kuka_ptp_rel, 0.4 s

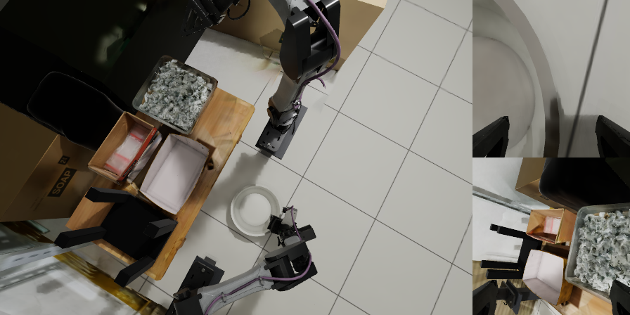R joints -31 90 86 -86 -62 -30, 306 -322 702, 46 75 -47, 23 -61 -76, 80. L joints -131 185 102 -3 -25 -48, -202 -30 62, 28 -33 -90, -96 -17 -23, 64. Camera 5 -1 1260, 8 -16 -98, -88 -47 0

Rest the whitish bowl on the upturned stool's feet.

R: GRIP(80.3)
L: PTP_REL {A1 0.24, A2 1.09, A3 1.18, A4 0.24, A5 -0.07, A6 0.56}
L: GRIP(63.3)
